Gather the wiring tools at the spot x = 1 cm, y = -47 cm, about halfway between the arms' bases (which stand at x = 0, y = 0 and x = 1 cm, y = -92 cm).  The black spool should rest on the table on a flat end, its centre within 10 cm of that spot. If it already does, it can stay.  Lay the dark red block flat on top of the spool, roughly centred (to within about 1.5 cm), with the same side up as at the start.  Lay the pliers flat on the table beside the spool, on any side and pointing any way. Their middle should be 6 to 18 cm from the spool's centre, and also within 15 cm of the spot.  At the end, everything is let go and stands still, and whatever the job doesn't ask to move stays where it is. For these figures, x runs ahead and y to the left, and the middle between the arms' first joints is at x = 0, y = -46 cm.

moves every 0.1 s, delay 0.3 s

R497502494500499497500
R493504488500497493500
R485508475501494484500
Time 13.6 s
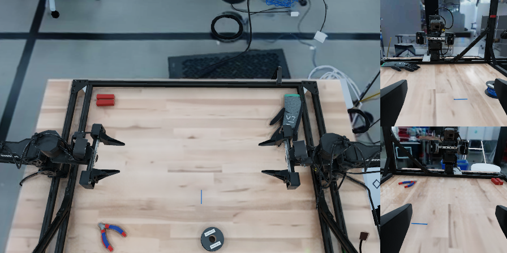C567 R558718318401511499498496600080 L457715318600497492492499400080

R478511464502491477500
R473514452503489472500
R470516449504488469500
R469518446506488470500
R469516447506489473500
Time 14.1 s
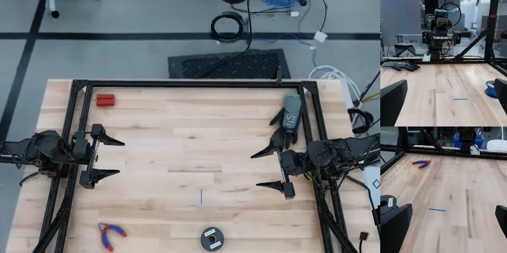C567 R548724302412546486483497599080 L457715318600497492492499400080

R469519447508489473500
R469521450510489471500
R475520459510488473500
R481518470510489475500
R488515482508492482500
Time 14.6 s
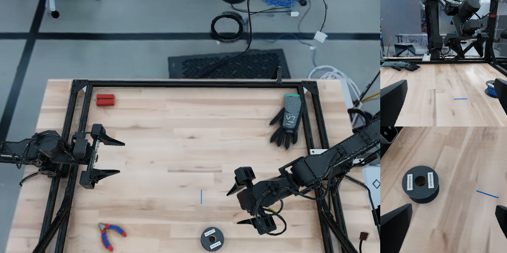C567 R533734276450585481463499593080 L457715318600497492492499400080

R492510489505495489500
R496505495502498495500
R499502499
hold
hold
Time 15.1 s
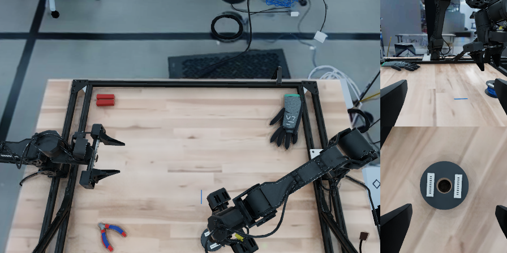C567 R528739269473595485454501589080 L457715318600497492492499400080

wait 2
R499505497
R498509495
R494519492501500501500
R491526489
R491526490
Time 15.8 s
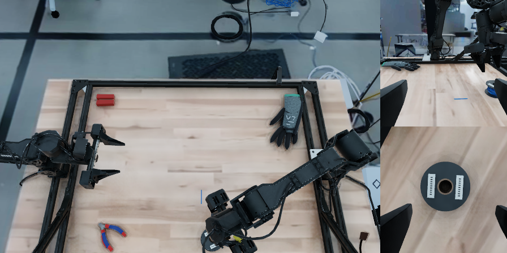C567 R527741268473595485454501589080 L457715318600497492492499400080

R493522494
R494520496
R494520497
R496515498
R497510499
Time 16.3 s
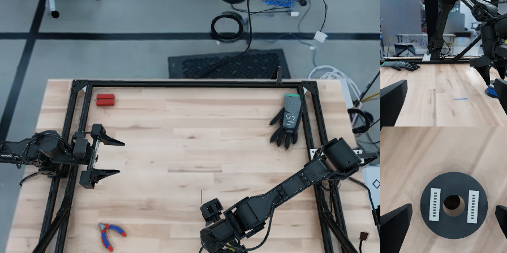C567 R524753264473595486454500589080 L457715318600497492492499400080

R499505499500500500460
R499501500500500500460
R500500500500500500460
R500501500500500500460
R500500500500500500460
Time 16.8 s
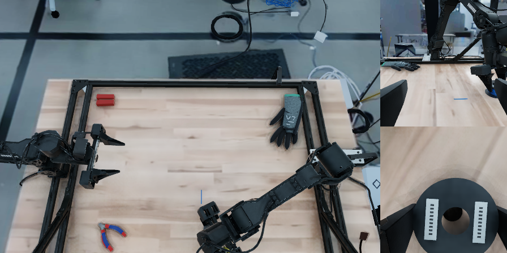C567 R523757264473595486454500589070 L457715318600497492492499400080

hold
R500493502
R499486504
R495474520500507500490
R492467535500513500490
R487474552500515500490
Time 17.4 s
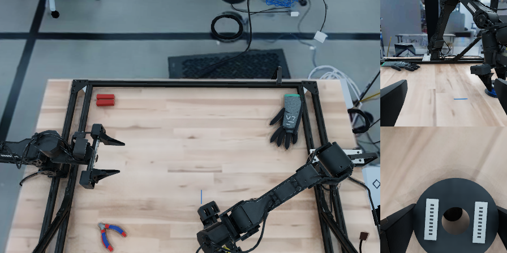C567 R522755264473595486454500589070 L457715318600497492492499400080

R486486562500514500490
R485495568500513500490
R486499568500513500490
R486502567500513500490
R485504567500512500490
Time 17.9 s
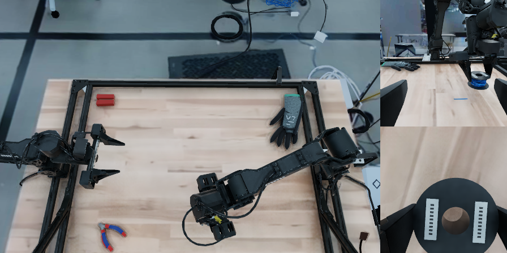C567 R516744294470595493478500598070 L457715318600497492492499400080

R487512557500512500490
R489520548500514500490
R494520526500510500490
R498515512500506500490
R500508503
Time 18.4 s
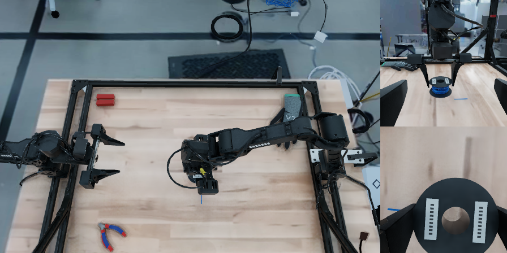C567 R511750322470595499500501600070 L457715318600497492492499400080

R501504501
hold
hold
hold
hold
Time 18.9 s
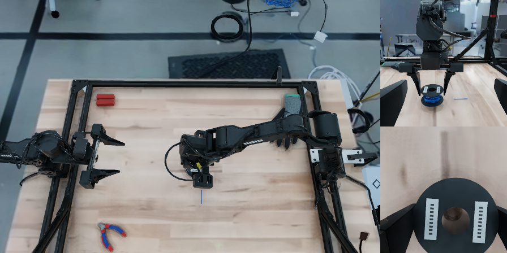C567 R511753323469595501503500600070 L457715318600497492492499400080

R500502500
R499503500
R500508501
R500511501
R501509500
R500506500
R500503500500500500514
R500502500500500500511
R500500500500500500510
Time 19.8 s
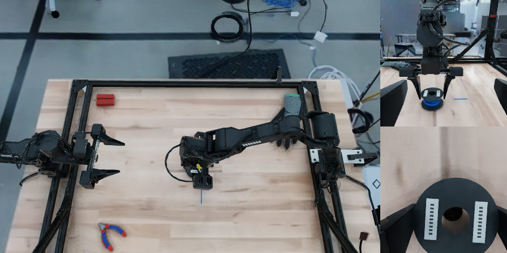C567 R511756323469595501503500600070 L457715318600497492492499400080

hold
hold
hold
hold
R501494500 L496503507500500503488
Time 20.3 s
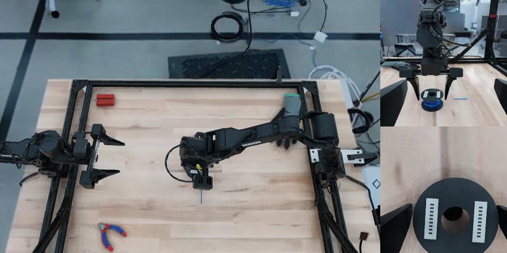C567 R511757323469595501504500600079 L457715318600497492492499400080

R502487500 L493505514500500507488
R508471500 L488510524501500513492
R507477500 L487509522501500511500
R510471500 L484512526501501514500
R507482500 L488509520501501510500
R526478500 L481511531502501515500
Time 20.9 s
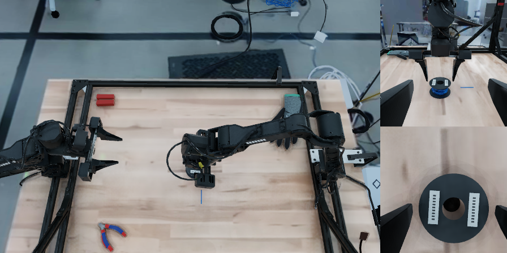C567 R513748323469595501504500600079 L453718326599510492492498400068

R522488500 L486510525500500513500
R533483500 L480511535501501516500
R548484498 L474519549500500524500
R563486499 L467521558503501528500
R564490499 L467522558502501528500
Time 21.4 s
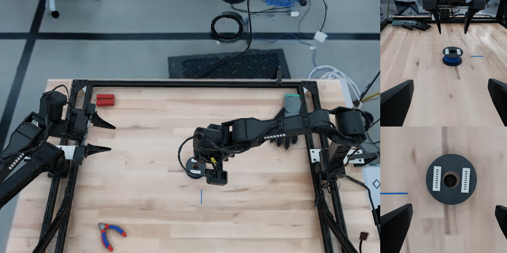C567 R522739323469595501504500600079 L446723341594534494494497400068

R564491499 L467522559502500528500
R558492499 L468523558501500525500
R553493499 L469524558501500523500
R536494499 L473525553501500525500
R523497500 L477526548502500528500
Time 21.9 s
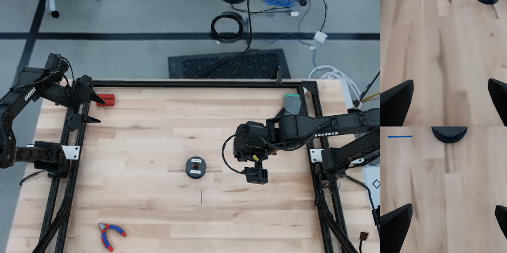C567 R554732322469595501504500600079 L430734370567574493493497400068

R510499500 L486521531501500521500
R503501499 L494515517501500513500
R500500500 L499507506500500506500
L499502502
hold
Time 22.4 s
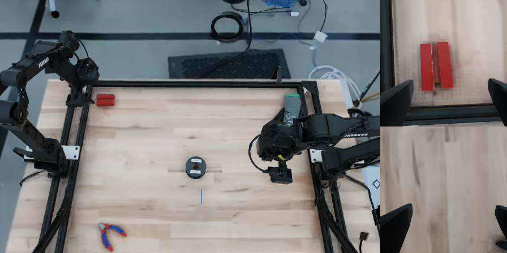C567 R564730321469595501504501600079 L421745389535593495493497400068

hold
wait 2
L502504501
L503507502500498500500
L507515504500496500500
L509522507500494500500
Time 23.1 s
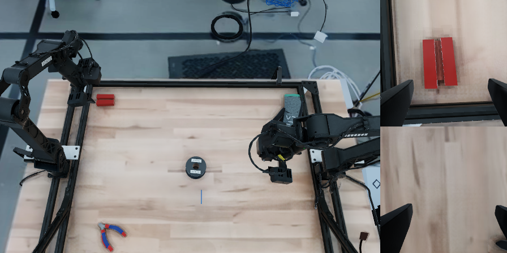C567 R564730321469595501504501600079 L421746390534594495493497400068

L509523506500496500500
L508521503
L507518500
L505517500
L503512500
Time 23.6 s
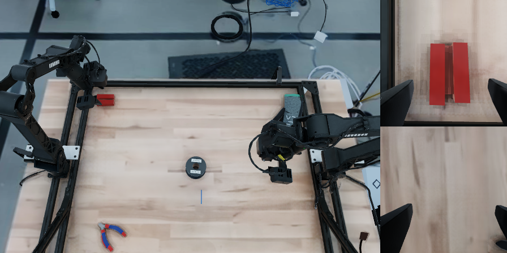C567 R564730321469595501504501600079 L425755392534594497499497400068

L502508500
L501504499500499500460
L500502499500499500460
L500501499500500499460
L500500500500500499460
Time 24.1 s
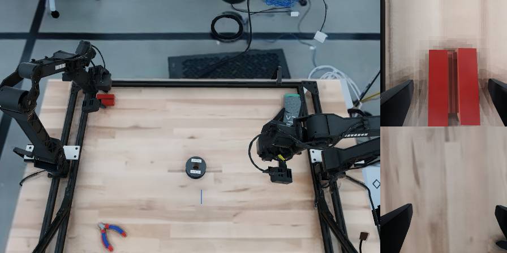C567 R564730321469595501504501600079 L426760392534594497500497400056

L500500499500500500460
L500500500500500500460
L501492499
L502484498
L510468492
